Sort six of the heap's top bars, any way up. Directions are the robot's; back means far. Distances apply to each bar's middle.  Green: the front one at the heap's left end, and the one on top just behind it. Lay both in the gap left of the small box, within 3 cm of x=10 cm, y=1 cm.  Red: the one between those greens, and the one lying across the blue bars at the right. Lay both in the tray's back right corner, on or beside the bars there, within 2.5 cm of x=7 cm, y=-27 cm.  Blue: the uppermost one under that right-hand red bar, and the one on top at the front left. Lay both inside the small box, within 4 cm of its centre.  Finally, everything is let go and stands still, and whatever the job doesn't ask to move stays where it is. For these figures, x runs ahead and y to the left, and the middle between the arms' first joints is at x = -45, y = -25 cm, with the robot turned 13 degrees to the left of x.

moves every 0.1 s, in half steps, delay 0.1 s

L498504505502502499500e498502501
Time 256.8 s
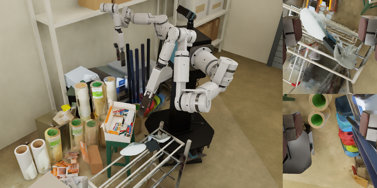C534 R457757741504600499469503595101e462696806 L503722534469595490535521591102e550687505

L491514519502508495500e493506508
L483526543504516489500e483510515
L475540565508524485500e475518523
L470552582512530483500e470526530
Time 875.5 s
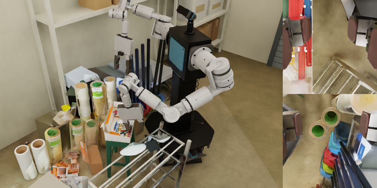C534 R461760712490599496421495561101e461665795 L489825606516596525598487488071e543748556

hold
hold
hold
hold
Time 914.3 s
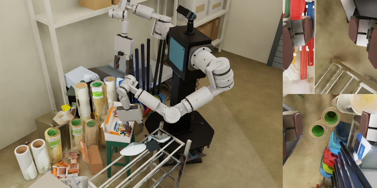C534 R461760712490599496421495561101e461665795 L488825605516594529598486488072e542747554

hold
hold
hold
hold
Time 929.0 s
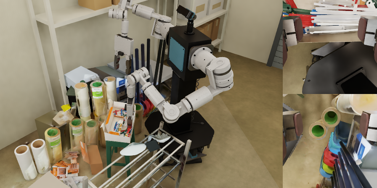C534 R461760712490599496421495561101e461665795 L479817624496596527512474596102e542745549

L502506499
L500504500
L500504500
L500504500
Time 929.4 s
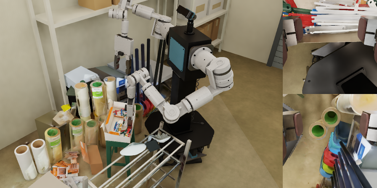C534 R461760712490599496421495561101e461665795 L479818624496596527512474596102e542745549

L500504500
L500506500
L500506500
L500504500e502506510
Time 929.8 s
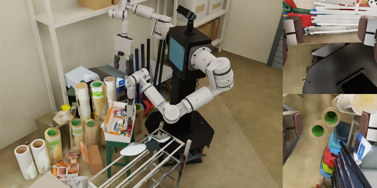C534 R461760712490599496421495561101e461665795 L479819625496596527512474596102e543746549

L500504500e503508512
L500506500
L500506500
hold
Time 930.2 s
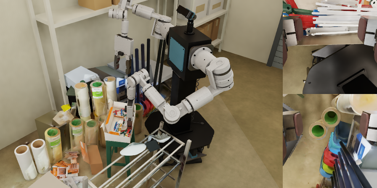C534 R461760712490599496421495561101e461665795 L479820624495596527512474596102e543747550

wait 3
L501500502
L500500504
L499502503
L500502500
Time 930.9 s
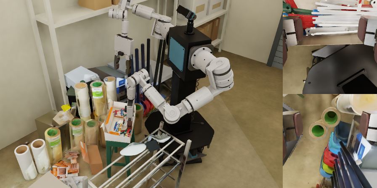C534 R461760712490599496421495561101e461665795 L479821624496596527512474596102e543747550

L500504500
hold
L501502502
L501504502
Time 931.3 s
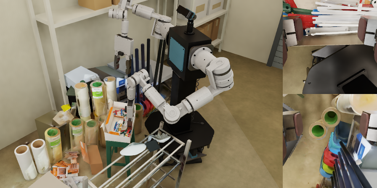C534 R461760712490599496421495561101e461665795 L479821624496596527512474596102e543747551

L501504502
hold
L501502502
L500504500
L500504500
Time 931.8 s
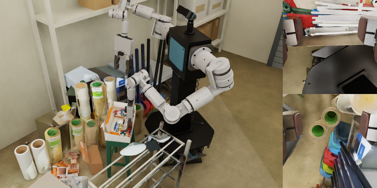C534 R461760712490599496421495561101e461665795 L479822625496596527512474596102e544747551

L500504500
hold
hold
L500500500
L500500500
hold
hold
L500498500
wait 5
L500498500
L500496500
L498494501
L498496501
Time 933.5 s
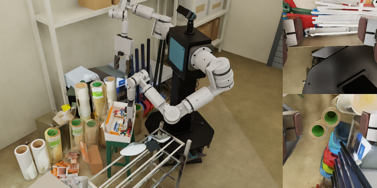C534 R461760712490599496421495561101e461665795 L479822625496596527512474596102e544748551

L499498503
L502500504
L502500504
L500500504
